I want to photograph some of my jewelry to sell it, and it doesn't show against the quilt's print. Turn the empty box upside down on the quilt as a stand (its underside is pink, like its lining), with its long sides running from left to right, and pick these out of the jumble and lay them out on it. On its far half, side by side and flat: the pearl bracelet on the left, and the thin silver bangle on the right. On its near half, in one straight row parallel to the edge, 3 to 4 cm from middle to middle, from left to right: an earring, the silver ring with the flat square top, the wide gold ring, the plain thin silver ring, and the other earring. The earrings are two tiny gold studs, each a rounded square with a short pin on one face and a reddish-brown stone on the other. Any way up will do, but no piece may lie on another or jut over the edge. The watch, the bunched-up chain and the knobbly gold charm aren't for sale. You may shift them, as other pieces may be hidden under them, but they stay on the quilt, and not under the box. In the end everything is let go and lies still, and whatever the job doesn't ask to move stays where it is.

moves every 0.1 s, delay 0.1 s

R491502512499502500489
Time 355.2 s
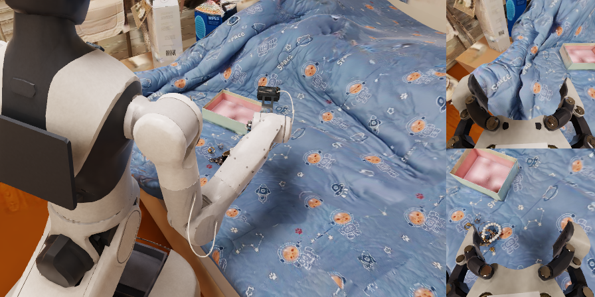C542 R538723522509560580599502488127e482716421 L408707578551525582585497448126e339702457

R482503523499504500489
R473501532500504501493
R473501531499504501488
R473501532499504501489e492500516
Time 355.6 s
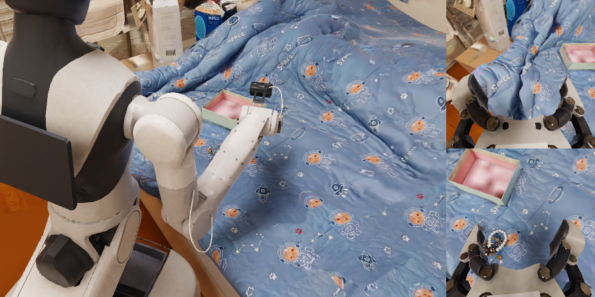C542 R532725530514562577598501481114e478716426 L408707578551525582585497448126e339702457

R474503532499504501493e493499516
R474503531499503500488
R473503531499504501489
R473503531499504501493
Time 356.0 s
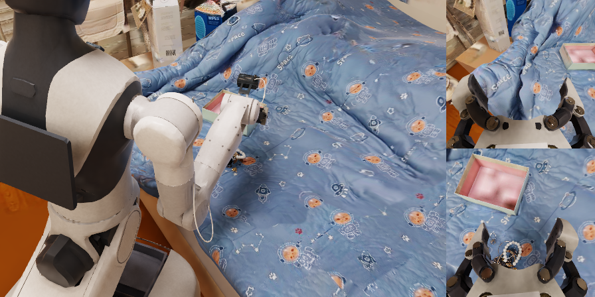C542 R522726543520564574596501473096e474716434 L408707578551525582585497448126e339702457

R473503531499504501488
R474503531499504501489
R474503531499504501492
R474503531498504501488
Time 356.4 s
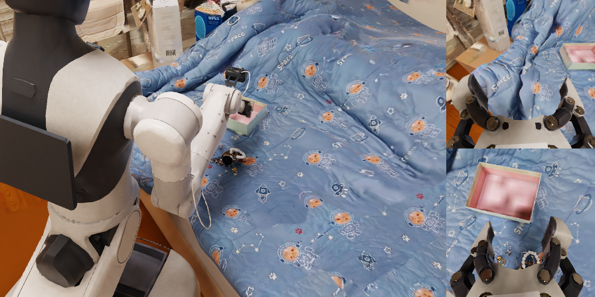C542 R514728554524565572594502467085e470714441 L408707578551525582585497448126e339702457

R474503531498504500489
R474502531499504500493
R474503531499504501488
R474503531498504501489e501489525
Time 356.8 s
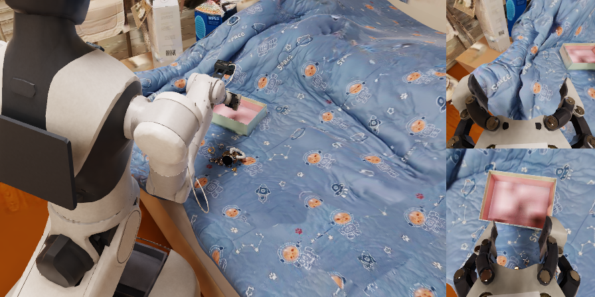C542 R504730567530567568591501459071e466711452 L408707578551525582585497448126e339702457

R475503531498504500493e504488525
R485501519
R484502518499502500488
R482505523499504500488
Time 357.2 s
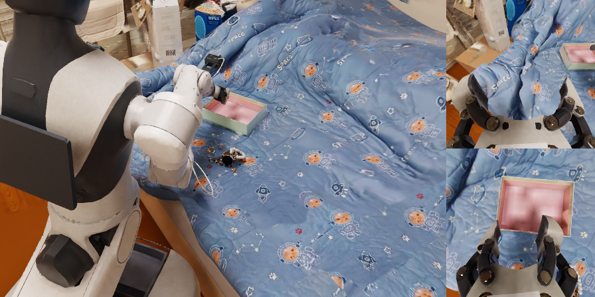C542 R497731576533569565589501454060e465706460 L408707578551525582585497448126e339702457

R476505527498503501493e503484525
R485503519e510489518
R493506513499502499487
R496512510499503499487
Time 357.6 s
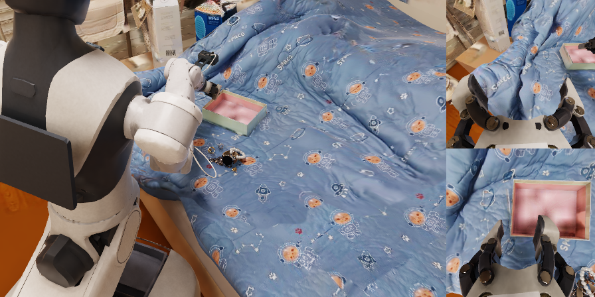C542 R491733583535570563587501451051e466702467 L408707578551525582585497448126e339702457

R493514509499502500492
R495510507e509495508
R496508505e511496506
R500506505499501498500
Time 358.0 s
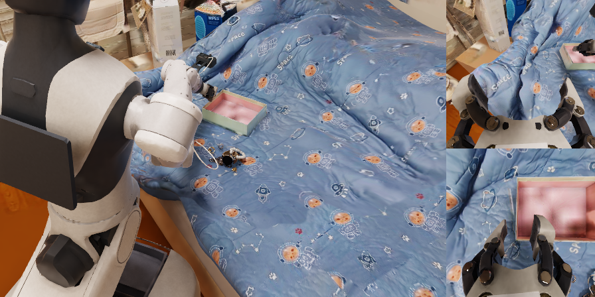C542 R488737586536571561586501448040e466700470 L408707578551525582585497448126e339702457

R498506505
R496505505
R497505504e506496505
R497505504499501501500e507496505
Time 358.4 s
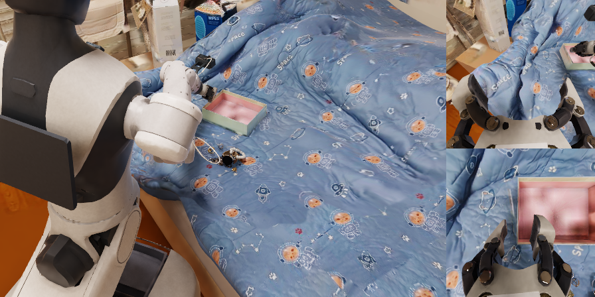C542 R488740588537571560585500447040e467699472 L408707578551525582585497448126e339702457

R501502502
hold
hold
hold
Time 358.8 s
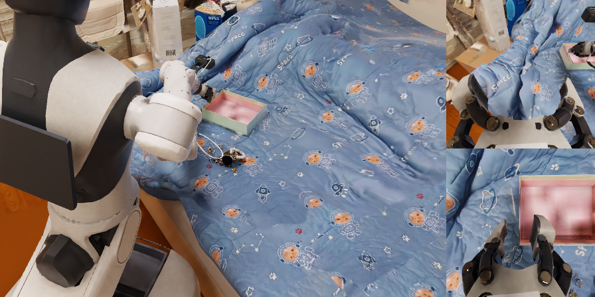C542 R487741589537571559585500447040e469697473 L408707578551525582585497448126e339702457

R502508503
R504517506
R504522507
R504522507
R504521508500500500495
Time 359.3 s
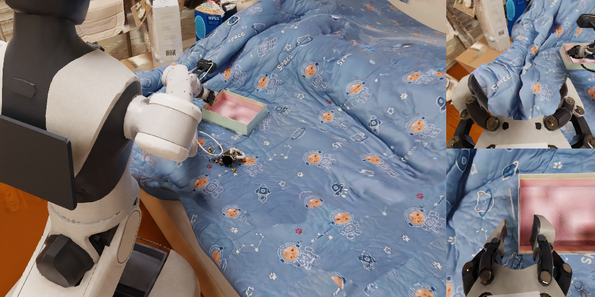C542 R489747591538571560585500447040e469696475 L408707578551525582585497448126e339702457

R504521507500500500495
R501513504500500500461
R499505501499500500464
R498500501500500500477
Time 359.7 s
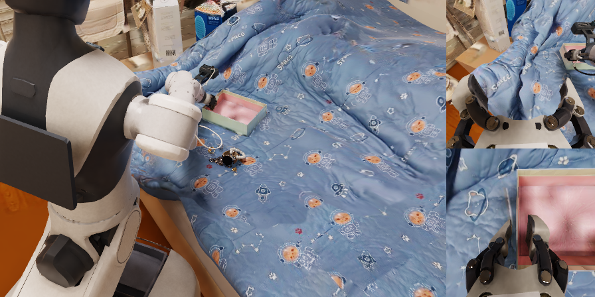C542 R491753593538571560585499447004e469692479 L408707578551525582585497448126e339702457

hold
hold
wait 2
R498483499503499505499
R497466497505498509499
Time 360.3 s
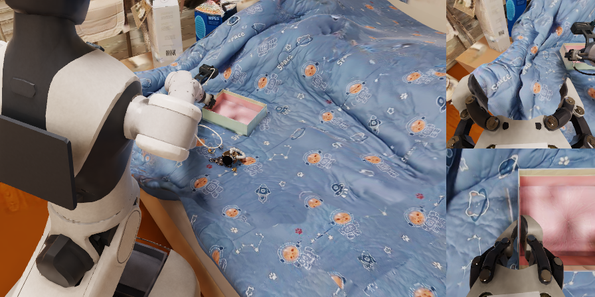C542 R490752593537571560585501447002e469693478 L408707578551525582585497448126e339702457

R500460497509498512499e517522478
R500463497511498514499e517519479
R501468495510498514499
R499469495510498516499
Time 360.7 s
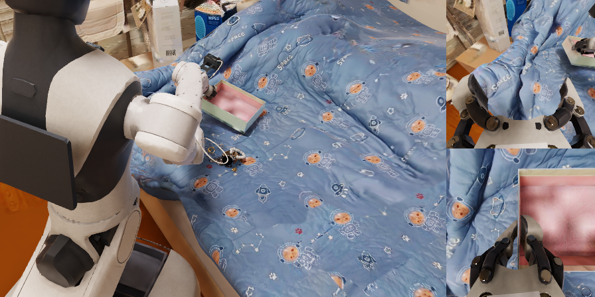C542 R488737592519569570584526452002e473701470 L408707578551525582585497448126e339702457

R500470494510498516499
R502471494509498515499
R501473494509498516499
R501475495509498516499
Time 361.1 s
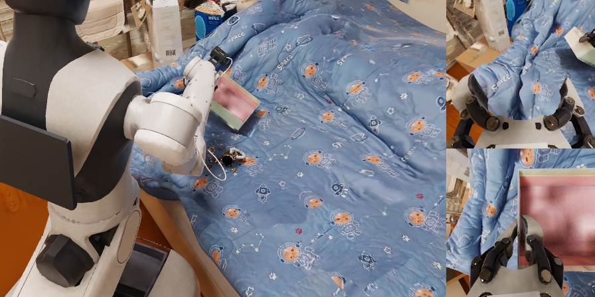C542 R487727591503562578577548459002e474704465 L408707578551525582585497448126e339702457

R502478494508498516499
R501478494508498516499
R501479494509498516499
R499481494508498516499
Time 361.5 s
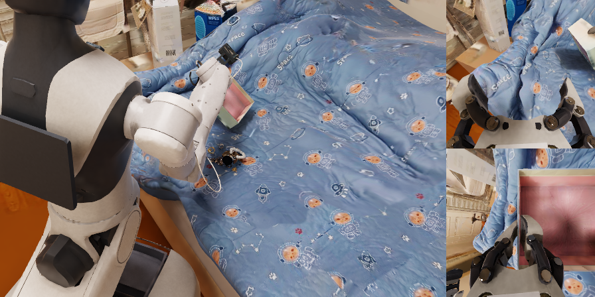C542 R486717589487551585565570469002e473706462 L408707578551525582585497448126e339702457

R500485494507499517499
R499485495508498517499e500504494
R499488494508498517499e502504493
R502492494507498516499
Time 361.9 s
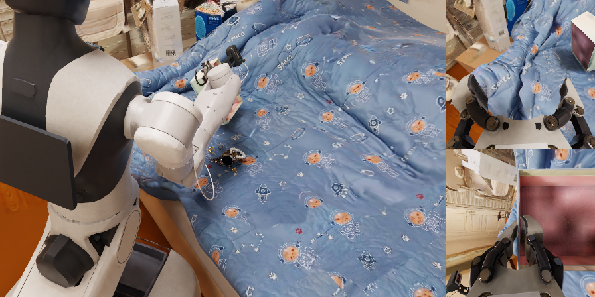C542 R485710587473535590546587480002e471707460 L408707578551525582585497448126e339702457

R501495494507498516499
R499496494507498517499
R498500494506498517499
R499502495506498517499
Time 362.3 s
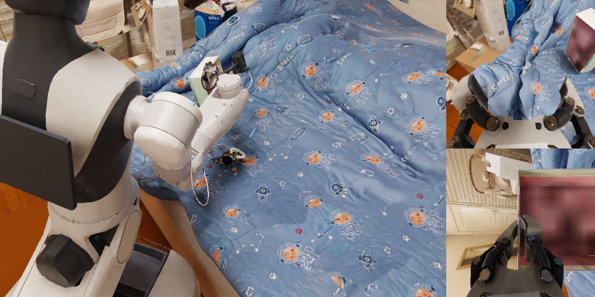C542 R484707585464517592524597491002e470708459 L408707578551525582585497448126e339702457

R499505495506497517499e502502496
R498506494506497517499e504502496
R500507496503499509499
R500505498
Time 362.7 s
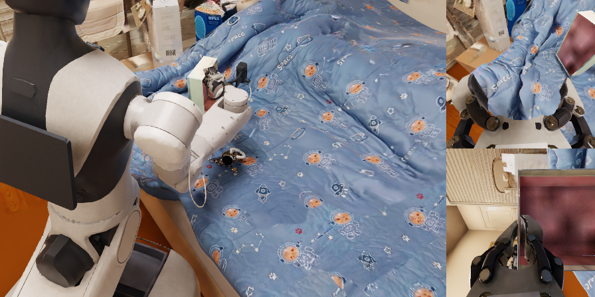C542 R484708583459500591502600501002e470708458 L408707578551525582585497448126e339702457

hold
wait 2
R500502500
R500504500
R500506500
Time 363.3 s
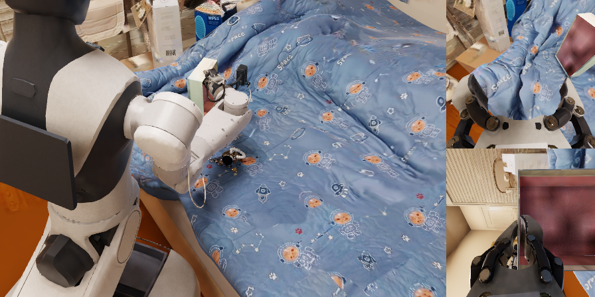C542 R484709582459499591501600501002e470708458 L408707578551525582585497448126e339702457

R500506500
R501507500
R501508500e508502496
R501508500e509502496
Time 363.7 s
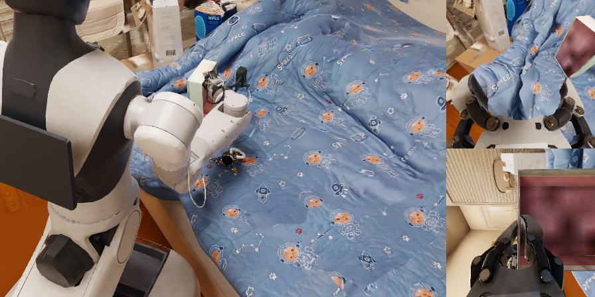C542 R484711583459499591500600502002e470709457 L408707578551525582585497448126e339702457

R499509499
R500500500500500500499
R500500500
hold
